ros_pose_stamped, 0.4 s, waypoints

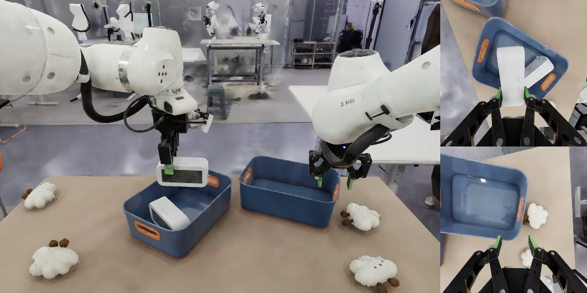R 565 -318 140, 18 -9 -98, -21 -98 5, 62. L 616 110 166, 0 0 -100, -100 4 0, 47. Camera -81 -26 556, 90 0 -43, 0 -100 0
right_pose: {position: {x: 0.5649, y: -0.3183, z: 0.1396}, orientation: {x: 0.990, y: -0.104, z: 0.094, w: 0.034}}
right_gripper: {position: 0.0620}
left_pose: {position: {x: 0.6163, y: 0.1103, z: 0.1658}, orientation: {x: -0.694, y: 0.720, z: -0.001, w: 0.002}}
left_gripper: {position: 0.0474}

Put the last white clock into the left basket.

right_pose: {position: {x: 0.5725, y: -0.4157, z: 0.1363}, orientation: {x: 0.971, y: -0.200, z: 0.124, w: 0.031}}
right_gripper: {position: 0.0617}
left_pose: {position: {x: 0.6282, y: 0.0898, z: 0.1688}, orientation: {x: -0.696, y: 0.718, z: 0.000, w: 0.000}}
left_gripper: {position: 0.0076}
